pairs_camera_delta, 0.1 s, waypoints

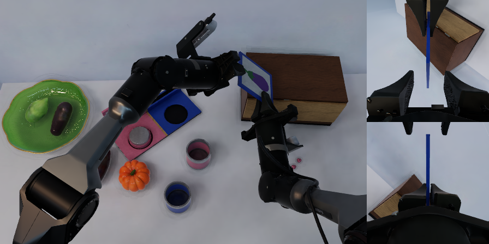R 186 -54 773, -1 -84 54, 60 -43 -67, 5. L 107 -104 735, 72 -8 69, -59 44 67, 42. Camera 855, -2 -49 -87

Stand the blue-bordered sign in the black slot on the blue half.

R: position x=-2 y=-1 z=-1 rotation rx=+0.3 ry=+0.0 rz=-0.8 grip=-5 | L: position x=+0 y=+0 z=+0 rotation rx=+0.2 ry=+0.0 rz=+0.4 grip=+1
